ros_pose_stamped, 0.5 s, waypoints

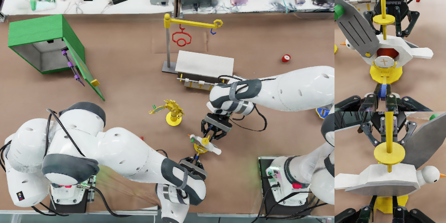R 153 -150 43, -61 35 -71, 49 87 0, 26. L 60 -93 33, 71 -36 -60, -46 -89 -1, 10. Camera -38 26 1051, 32 2 -95, 0 -100 -2
right_pose: {position: {x: 0.1527, y: -0.1501, z: 0.0425}, orientation: {x: -0.232, y: -0.895, z: -0.098, w: 0.369}}
right_gripper: {position: 0.0263}
left_pose: {position: {x: 0.0604, y: -0.0930, z: 0.0329}, orientation: {x: 0.869, y: -0.213, z: 0.434, w: 0.103}}
left_gripper: {position: 0.0096}

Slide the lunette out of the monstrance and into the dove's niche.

right_pose: {position: {x: 0.1526, y: -0.1502, z: 0.0425}, orientation: {x: -0.233, y: -0.894, z: -0.096, w: 0.370}}
right_gripper: {position: 0.0257}
left_pose: {position: {x: 0.0647, y: -0.0980, z: 0.0308}, orientation: {x: 0.870, y: -0.214, z: 0.431, w: 0.104}}
left_gripper: {position: 0.0000}
